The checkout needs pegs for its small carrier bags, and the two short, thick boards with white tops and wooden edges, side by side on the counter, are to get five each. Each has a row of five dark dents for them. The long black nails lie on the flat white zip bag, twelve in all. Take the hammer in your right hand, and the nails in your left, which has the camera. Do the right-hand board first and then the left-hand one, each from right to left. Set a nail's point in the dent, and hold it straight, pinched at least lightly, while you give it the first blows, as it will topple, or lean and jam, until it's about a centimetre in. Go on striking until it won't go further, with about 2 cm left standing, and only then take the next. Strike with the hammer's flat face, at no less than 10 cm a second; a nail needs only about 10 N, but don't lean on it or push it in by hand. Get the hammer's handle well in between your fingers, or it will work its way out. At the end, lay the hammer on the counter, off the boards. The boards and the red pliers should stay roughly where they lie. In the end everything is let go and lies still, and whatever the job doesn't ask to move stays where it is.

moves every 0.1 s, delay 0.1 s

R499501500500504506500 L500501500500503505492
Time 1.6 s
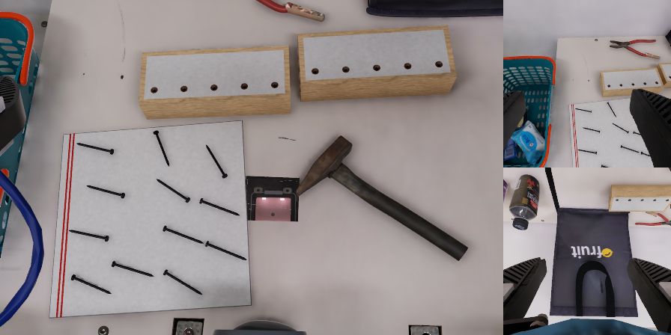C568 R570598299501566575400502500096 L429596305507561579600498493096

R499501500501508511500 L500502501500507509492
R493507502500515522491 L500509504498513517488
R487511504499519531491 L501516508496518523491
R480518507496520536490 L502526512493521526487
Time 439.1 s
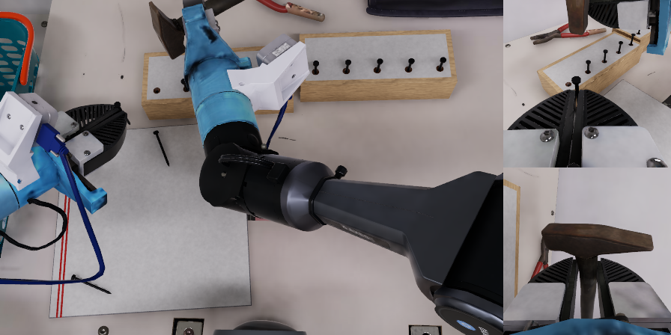C568 R471639355476522595490403520020 L447653328561539568575499433001

R500497500 L503500507
R500494500 L506501513
R497488499501500501490 L510503525
R495482498 L512506534
R489479495501501503490 L511509534
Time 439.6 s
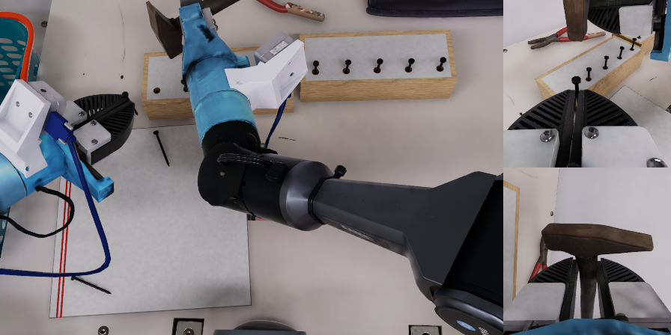C568 R470638355476521595489403519020 L450653332563538568573499432001

R483478492502501503490 L510510530
R478481490502501503490 L506510520499499502499
R476488489502502502490 L504510513
R481495491 L501508507
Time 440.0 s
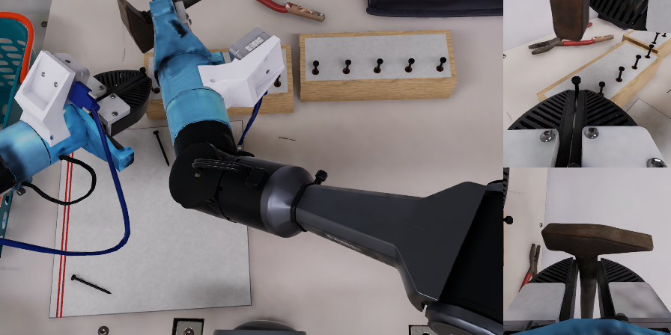C568 R463631352474518595492402517020 L453656341562539568574499433001

R487500493 L501506503
R495501497 L500504502
L500502501
R504499503 L500502501
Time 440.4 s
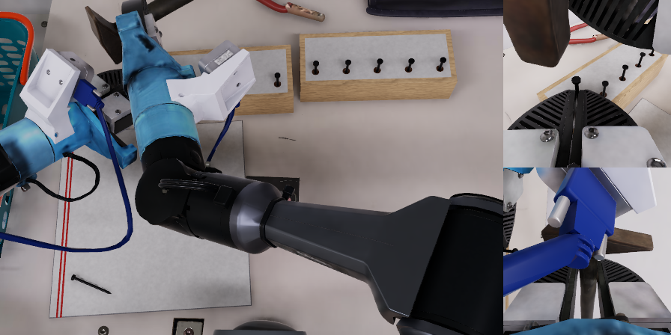C568 R457631349474518595492402517020 L453657342562539568574500432001

R505498503 L500502501
R504498503
R504498502
R503499502
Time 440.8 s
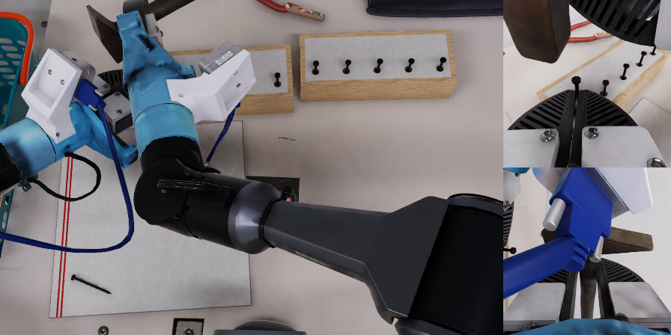C568 R457631349475518595492402517020 L453657342562540568574500433001

R502499502
R501499501
hold
hold
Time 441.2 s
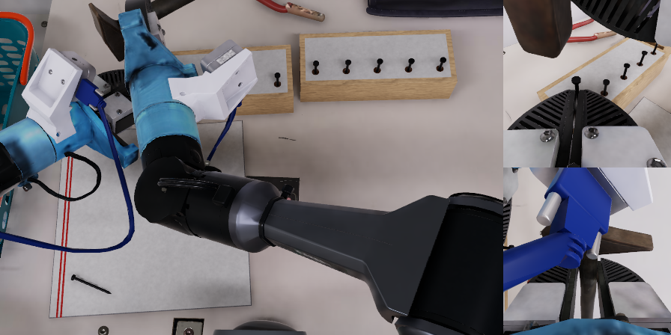C568 R458631350476518595492402517020 L453658342561540568574500433001

hold
L501502500
L501503500
L500504500
L500504499
L501502499
